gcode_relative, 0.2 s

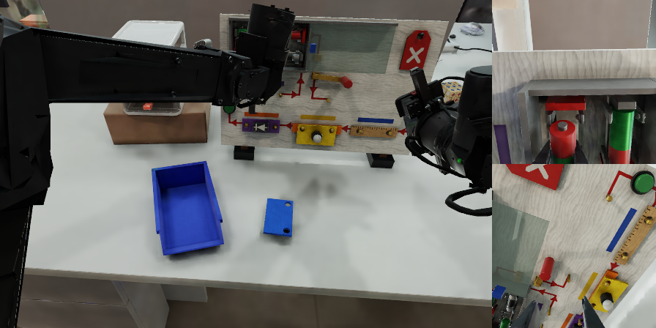R 409 -207 221, 96 5 -27, -22 -47 -85, 30. L 546 51 239, 96 14 -25, 25 -1 97, 15. Camera -30 33 483, 74 3 -67, 5 -100 1

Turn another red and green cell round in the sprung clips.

T1 G91 G1 X0.0 Y0.0 Z0.0 A0.0 B0.0 C0.0 S29.6
T2 G91 G1 X6.1 Y0.6 Z-1.0 A0.0 B0.0 C0.0 S0.0
